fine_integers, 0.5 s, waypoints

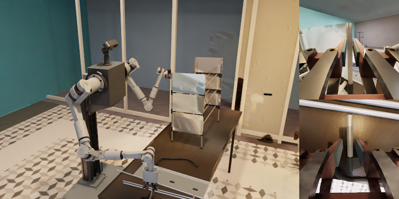R 504 -455 27, -3 6 -100, 99 11 -2, 26. L 420 268 569, 41 -90 14, -90 -42 -5, 13. Camera 944 -1679 1114, -32 88 -34, 94 34 0
50361,-45534,2734,-20510,-22968,-445,2631,42044,26770,56866,13734,-9363,16445,1255

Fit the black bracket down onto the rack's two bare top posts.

50633,-45547,1673,-20414,-23057,-424,2579,42051,26781,56885,13737,-9344,16435,0
